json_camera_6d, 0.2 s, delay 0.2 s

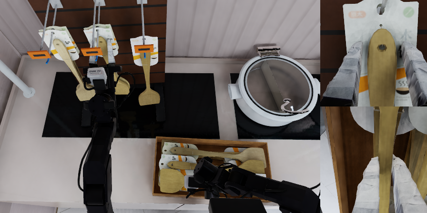R 163 283 908, -20 26 94, 4 -96 27, 15. L -171 -181 702, -6 -99 -14, 100 -6 3, 41. Camera 1042, 0 -42 -91
{"right": {"position": [0.163, 0.283, 0.908], "rotation": [-0.978, -0.090, -0.186, 0.037, -0.961, 0.274], "gripper": 0.015}, "left": {"position": [-0.171, -0.181, 0.702], "rotation": [0.039, 0.141, -0.989, 0.997, -0.064, 0.030], "gripper": 0.041}}

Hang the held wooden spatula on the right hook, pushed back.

{"right": {"position": [0.162, 0.252, 0.862], "rotation": [-0.976, -0.096, -0.197, 0.041, -0.963, 0.268], "gripper": 0.000}, "left": {"position": [-0.163, -0.078, 0.641], "rotation": [0.030, -0.007, -1.000, 0.998, -0.063, 0.030], "gripper": 0.050}}
